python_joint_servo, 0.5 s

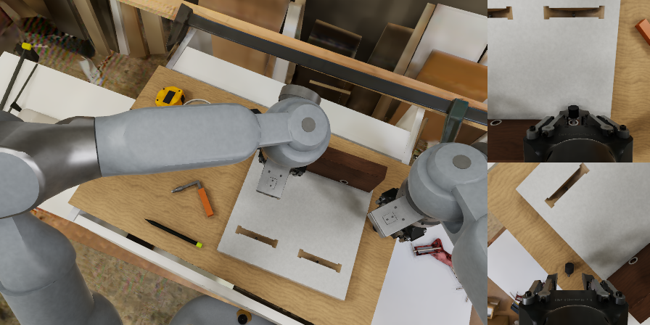R joints -90 -67 66 100 48 12 -74, 425 -176 446, 8 -6 -100, 65 76 1, 40. L joints 100 71 -78 -98 -32 -29 67, 451 59 432, 18 1 -98, -7 100 0, 17. Camera 167 18 1161, 34 15 -93, 42 -91 0
right.servo_j([-1.571, -1.176, 1.145, 1.738, 0.830, 0.207, -1.284])
right.gripper.move(0.040)
left.servo_j([1.745, 1.236, -1.355, -1.705, -0.551, -0.497, 1.170])
left.gripper.move(0.017)

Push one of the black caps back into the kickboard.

right.gripper.move(0.041)
left.servo_j([1.778, 1.241, -1.356, -1.657, -0.536, -0.521, 1.180])
left.gripper.move(0.000)
